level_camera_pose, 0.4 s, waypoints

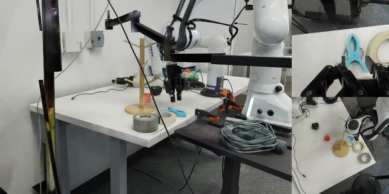R 144 317 1213, 10 99 -12, -67 -3 -74, 46. Camera 391, 0 25 97, 100 -1 0
R536579553510599488433497426046

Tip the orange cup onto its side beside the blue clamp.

R540574575477597495462486408084
